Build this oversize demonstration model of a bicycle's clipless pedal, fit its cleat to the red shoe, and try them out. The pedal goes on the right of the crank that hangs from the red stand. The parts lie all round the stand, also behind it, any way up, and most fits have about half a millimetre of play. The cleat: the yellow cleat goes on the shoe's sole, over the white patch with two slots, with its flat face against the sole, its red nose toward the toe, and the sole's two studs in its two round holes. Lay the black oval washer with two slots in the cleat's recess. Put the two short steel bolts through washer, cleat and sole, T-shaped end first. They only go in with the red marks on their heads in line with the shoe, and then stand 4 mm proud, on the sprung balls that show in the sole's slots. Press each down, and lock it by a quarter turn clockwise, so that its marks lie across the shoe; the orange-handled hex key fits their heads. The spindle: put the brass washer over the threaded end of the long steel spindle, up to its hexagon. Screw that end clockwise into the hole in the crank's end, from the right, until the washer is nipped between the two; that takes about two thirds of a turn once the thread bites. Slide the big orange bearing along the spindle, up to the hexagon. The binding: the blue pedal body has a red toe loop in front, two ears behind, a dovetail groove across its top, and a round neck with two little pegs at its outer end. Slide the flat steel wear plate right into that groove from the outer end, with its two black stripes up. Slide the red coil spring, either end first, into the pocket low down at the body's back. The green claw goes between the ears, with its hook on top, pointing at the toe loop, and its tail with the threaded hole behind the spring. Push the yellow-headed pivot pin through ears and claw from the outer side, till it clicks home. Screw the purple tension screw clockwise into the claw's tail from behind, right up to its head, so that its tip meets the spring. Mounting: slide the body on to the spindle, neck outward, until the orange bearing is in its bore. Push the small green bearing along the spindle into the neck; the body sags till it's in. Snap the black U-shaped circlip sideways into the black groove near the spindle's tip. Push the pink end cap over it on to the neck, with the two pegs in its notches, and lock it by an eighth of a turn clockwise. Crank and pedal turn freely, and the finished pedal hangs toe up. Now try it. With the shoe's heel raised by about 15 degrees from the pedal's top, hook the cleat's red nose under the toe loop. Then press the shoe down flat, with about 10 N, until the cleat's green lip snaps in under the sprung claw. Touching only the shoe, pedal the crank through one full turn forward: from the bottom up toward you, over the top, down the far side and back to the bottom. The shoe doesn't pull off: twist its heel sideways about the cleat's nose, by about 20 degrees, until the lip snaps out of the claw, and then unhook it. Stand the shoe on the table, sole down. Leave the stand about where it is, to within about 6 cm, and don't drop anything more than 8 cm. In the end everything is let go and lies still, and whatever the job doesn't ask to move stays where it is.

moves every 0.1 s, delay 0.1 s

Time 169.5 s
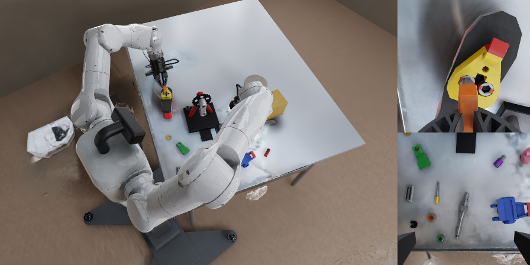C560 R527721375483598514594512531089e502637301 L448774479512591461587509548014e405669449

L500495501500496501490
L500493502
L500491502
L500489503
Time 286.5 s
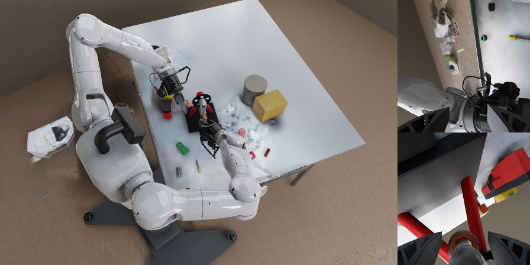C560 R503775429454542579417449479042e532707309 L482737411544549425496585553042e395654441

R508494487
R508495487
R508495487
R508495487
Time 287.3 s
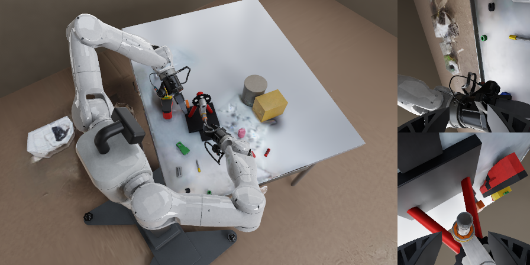C560 R508771419454542579417449479042e533704300 L482737411544549425496585553042e395654441

R508495486
R508495487e500490490
R507496487e500490491
R506496490
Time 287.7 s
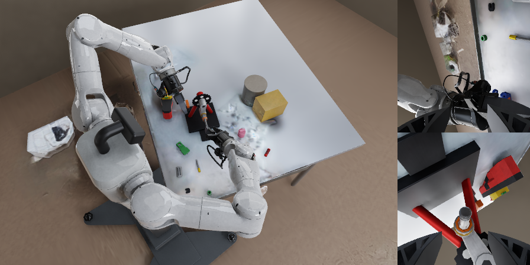C560 R510769414454542578417449479042e533701295 L482737411544549425496585553042e395654441

R507497490498499498526
R509498489497498497526
R511497488497499497515
R511498487497499496500
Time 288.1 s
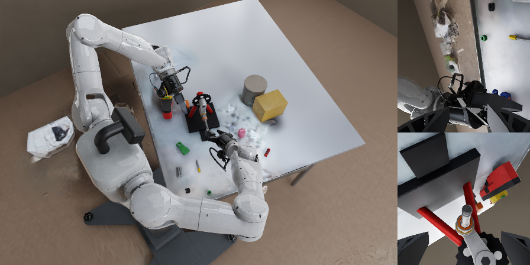C560 R513768410454545576416450479067e533698293 L482737411544549425496585553042e395654441

R507498491498499497500
R509501493496497495500
R511504492493496493500
R514502493492496492500
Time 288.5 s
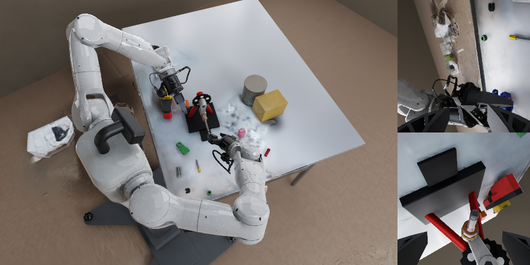C560 R516769405454553572414454479068e533695291 L482737411544549425496585553042e395654441

R513503493492495491500
R514503493492495491500
R513504494492496491500
R513504494492496491500
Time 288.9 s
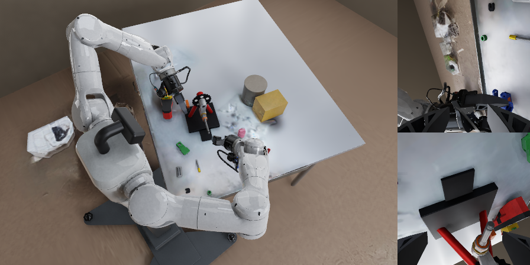C560 R521770402457566562410462478068e533690294 L482737411544549425496585553042e395654441

R513504493492495491500
R514503493492495491500
R514503493492495491500e498483515
R514503493492495491500e497483516
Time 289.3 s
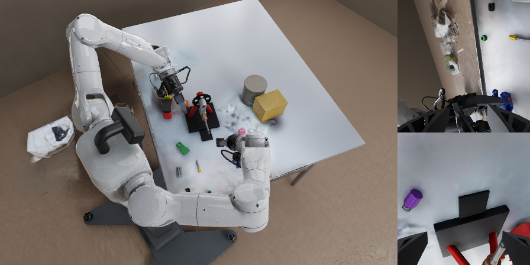C560 R526772399462578550408471475068e533686298 L482737411544549425496585553042e395654441

R514504493491496491500
R513504493491496491500
R513503493492495491500
R513503494492495492500
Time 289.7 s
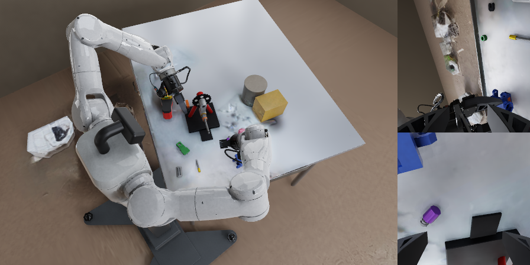C560 R531774396469588537406479472068e531680304 L482737411544549425496585553042e395654441

R513503494492495492500
R513503494492496491500
R512503494493496492500
R509502496495497495500
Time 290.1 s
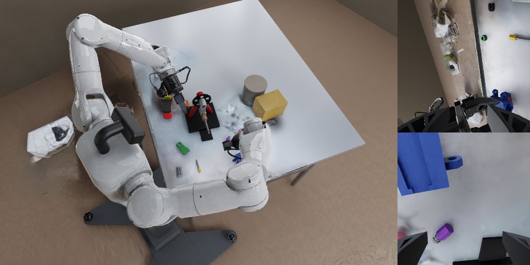C560 R535776393478594525406486468068e530677310 L482737411544549425496585553042e395654441

R509501496495498495500
R509501495495497494500
R508501496495497494500
R508502496495498495500
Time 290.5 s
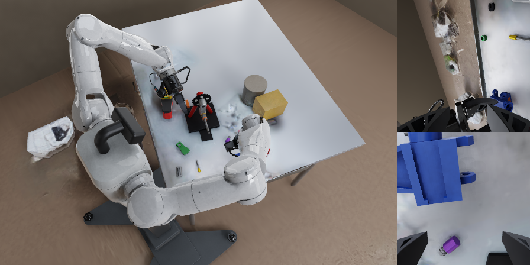C560 R538777391484597517407491465068e529675313 L482737411544549425496585553042e395654441

R508501497496498496500
R507500497497498497500
R506500498497498497500e496493508
R506500498497498496500e495493508
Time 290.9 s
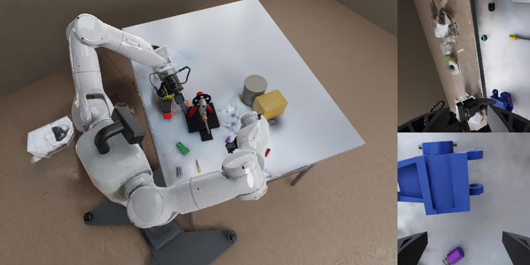C560 R540778390488599511408493462068e528674317 L482737411544549425496585553042e395654441

R505500498498498496500
R505500498498499497500
R505501497498499498500
R505500498498499497500
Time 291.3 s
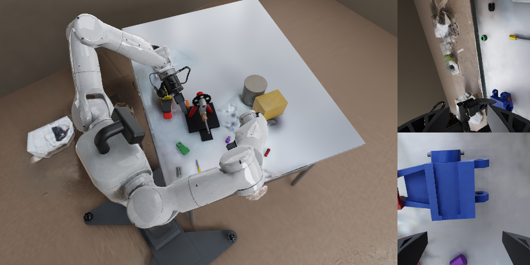C560 R542779389492599507408496460068e526672319 L482737411544549425496585553042e395654441

R505500498498499497500
R504500499498499497500
R504500498498499498500
R505500499498499498500
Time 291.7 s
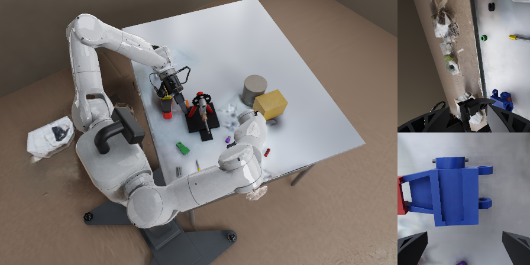C560 R543779388495600504409497459068e526672321 L482737411544549425496585553042e395654441

R505500499498499498500
R505500498498499497500
R505500497498499497500
R504500498498499498500
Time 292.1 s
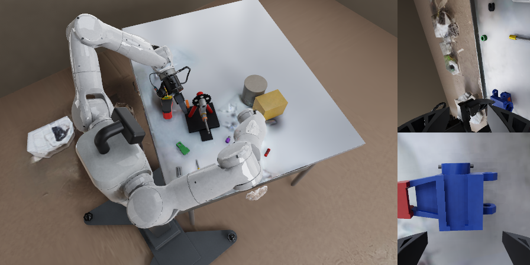C560 R544779388498600502409499458068e525672322 L482737411544549425496585553042e395654441

R503500499498499498500
R503499499
R502499500
R503499500
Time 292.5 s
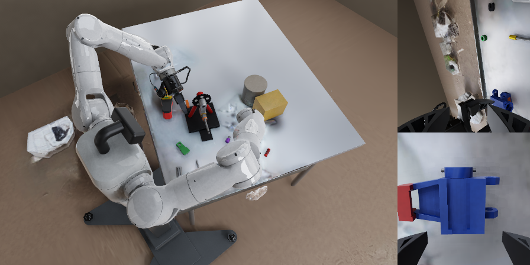C560 R545780387500600500410500457068e525671323 L482737411544549425496585553042e395654441

R502499500
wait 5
R501504499
R501508499
R500507499
R500506500
R500507501
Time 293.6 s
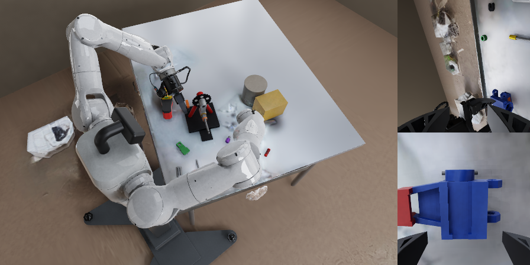C560 R545781387500600499410500457068e525672324 L482737411544549425496585553042e395654441

R500508500
R500508500
R500507500
R500506500
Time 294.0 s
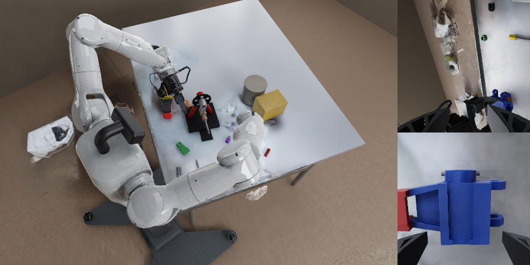C560 R546784387500600499410500457068e525674324 L482737411544549425496585553042e395654441

R500506500
R500504500
R499504500
R500504501
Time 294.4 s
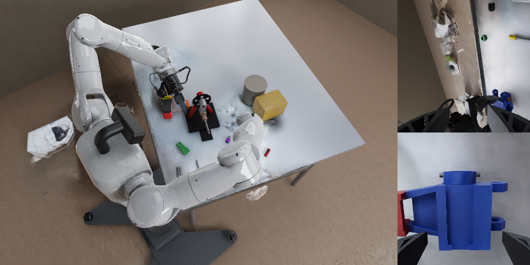C560 R546786386500600499410500457068e526675324 L482737411544549425496585553042e395654441

R500505501
R500504501
R499504500
R499504500
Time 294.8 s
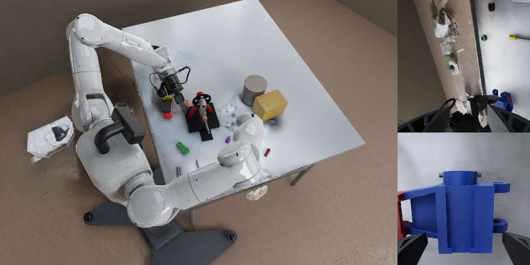C560 R546787387501600499410500457068e526676325 L482737411544549425496585553042e395654441

R499505500
R499505500
R500504501
R500504501
